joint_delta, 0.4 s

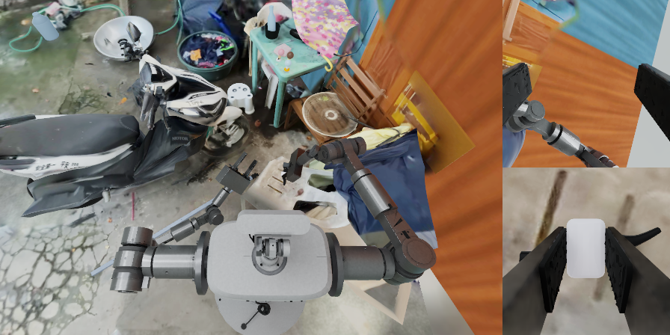R joints -9 108 -90 -54 -138 22 -98, 566 -138 488, 8 34 -94, 97 -24 0, 25. L joints -90 -81 149 -94 -37 -33 -83, 523 60 733, 70 -59 40, 3 58 81, 77. Camera -120 39 1843, 47 1 -88, 1 -100 -1

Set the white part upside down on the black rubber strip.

R494500499506500501501475 L500500500500500500500499
